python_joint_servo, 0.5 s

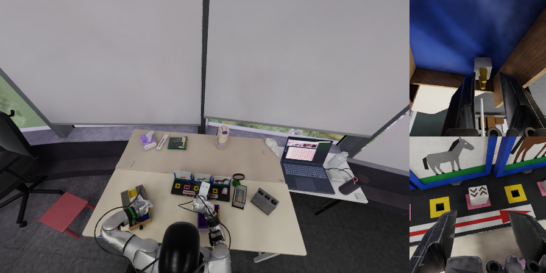R joints -42 -5 14 -10 75 57 -90, 354 -57 80, 72 -14 -68, -22 -98 -3, 54. L joints -54 80 -66 -19 -9 87 -71, 170 307 40, -28 20 -94, -66 -75 3, 24. Camera -56 -62 1019, 67 3 -74, 8 -100 3
right.servo_j([-0.727, -0.092, 0.251, -0.166, 1.315, 0.994, -1.567])
right.gripper.move(0.054)
left.servo_j([-0.936, 1.398, -1.146, -0.325, -0.160, 1.523, -1.232])
left.gripper.move(0.024)

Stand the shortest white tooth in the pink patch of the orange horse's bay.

right.servo_j([-0.727, -0.097, 0.244, -0.168, 1.309, 1.003, -1.566])
right.gripper.move(0.055)
left.servo_j([-0.938, 1.406, -1.139, -0.319, -0.185, 1.520, -1.199])
left.gripper.move(0.023)
